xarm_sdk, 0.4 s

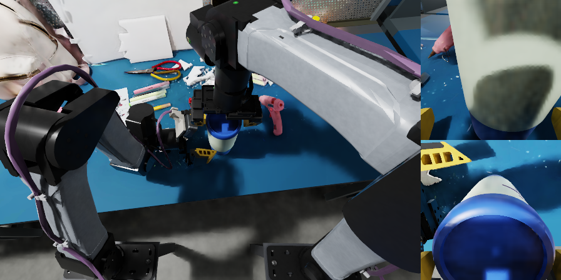R 292 -29 161, 1 4 -100, 2 -100 -4, 89. L 306 7 57, 16 -98 -14, -99 -16 3, 93. Camera 52 -5 572, 42 1 -91, 1 -100 -1
right.set_servo_cartesian([292.3, -28.5, 161.1, -177.5, -0.6, 0.8])
right.set_gripper_position(815)
left.set_servo_cartesian([305.6, 6.7, 57.1, 166.3, -81.7, -67.0])
left.set_gripper_position(850)

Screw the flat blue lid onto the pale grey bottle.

right.set_servo_cartesian([259.1, -112.2, 200.7, -178.6, -0.6, -4.6])
right.set_gripper_position(449)
left.set_servo_cartesian([274.7, 51.8, 97.0, 166.7, -77.0, -61.5])
